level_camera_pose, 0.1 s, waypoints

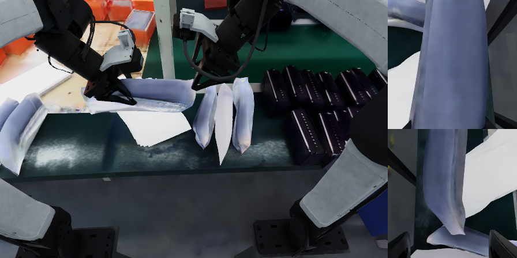R 9 318 364, -58 81 -3, -5 1 100, 67. L -139 373 355, 60 80 2, 4 0 -100, 36. Camera 571, 1 82 57, 100 -1 0
R502580341442581497495501600067 L465593339560580502504500400036

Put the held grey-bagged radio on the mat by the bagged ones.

R499585341443582496495501600068 L465593339560580502504499400000
